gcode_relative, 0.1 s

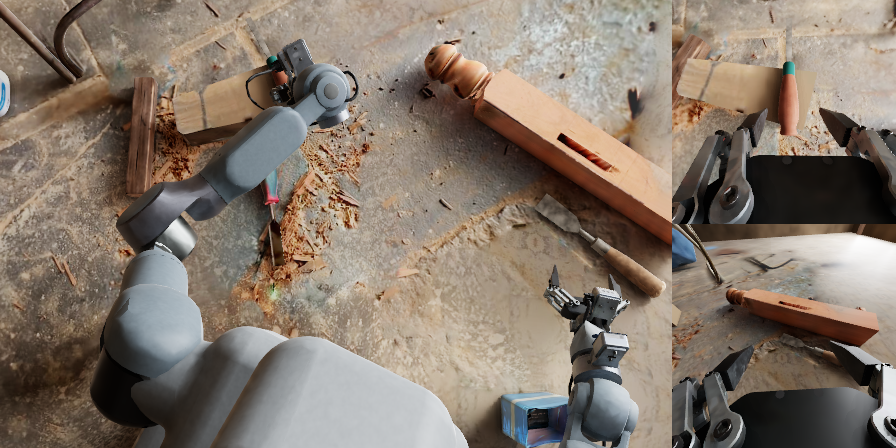R 435 -338 241, 81 20 -55, 26 -97 3, 101. L 564 346 174, 28 39 -88, 81 -59 -1, 73. Camera 110 29 1431, 17 8 -98, 42 -91 0

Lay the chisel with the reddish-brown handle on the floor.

T2 G91 G1 X3.9 Y3.4 Z-8.2 A0.0 B0.0 C0.0 S73.3
